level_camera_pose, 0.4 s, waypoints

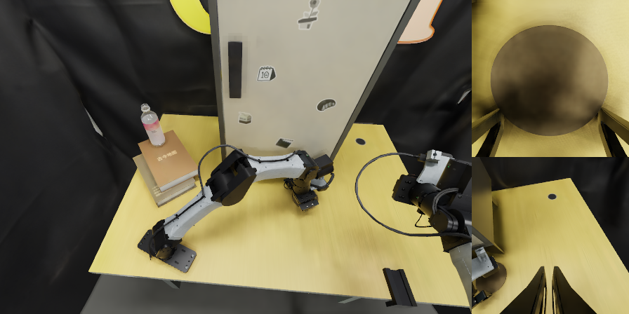R 449 491 321, 26 57 78, 95 0 -32, 9. L 248 767 423, 17 98 6, 34 0 -94, 94. Camera 781, 0 77 64, 100 0 0
R612623330526557578595500468009 L562692356517598506534500406094

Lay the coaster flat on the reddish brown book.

R612623330526557578595500468010 L557687349516599506534500406089
